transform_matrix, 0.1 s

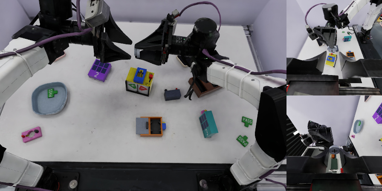R 360 6 269, 15 99 0, -1 0 -100, 39. L 352 41 287, 1 -99 -15, -100 0 -6, 49. Camera -2 8 698, 44 -3 -90, 0 -100 3
right matrix: 0.989 -0.005 0.146 0.360 -0.146 -0.004 0.989 0.006 -0.004 -1.000 -0.005 0.269; gripper: 0.039
left matrix: -0.058 -0.998 0.012 0.352 -0.154 -0.003 -0.988 0.041 0.986 -0.059 -0.154 0.287; gripper: 0.049

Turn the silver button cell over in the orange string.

right matrix: 0.989 -0.004 0.146 0.360 -0.146 -0.004 0.989 0.006 -0.003 -1.000 -0.004 0.269; gripper: 0.000
left matrix: -0.054 -0.998 0.030 0.355 -0.158 -0.022 -0.987 0.037 0.986 -0.058 -0.156 0.282
